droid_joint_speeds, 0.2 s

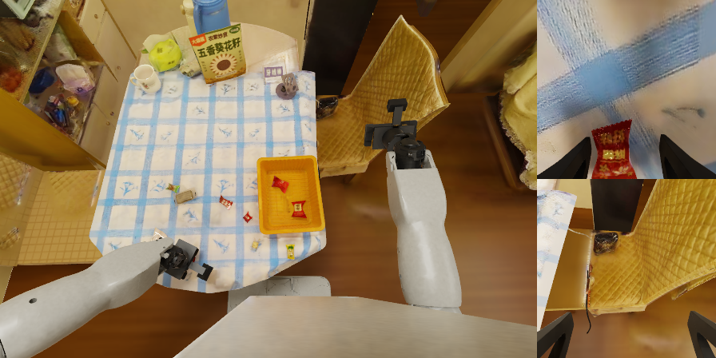R joints 5 -8 -1 98 1 -41 0, 601 -292 239, 79 -10 -61, -1 -99 15, 89. L joints -2 59 -59 -98 -39 17 46, 221 324 12, -2 0 -100, -91 41 2, 52. Torso joints -111. Base. Head 0 69. Camera 159 58 932, 36 0 -93, 1 -100 0

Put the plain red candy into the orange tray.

[0.00, 0.00, 0.00, 0.00, 0.00, 0.00, 0.00, 0.01, 0.00, 0.00, 0.00, 0.00, -0.02, -0.02, 0.00, 0.88, 0.000, 0.000, 0.000, 0.00, 0.00, 0.00]
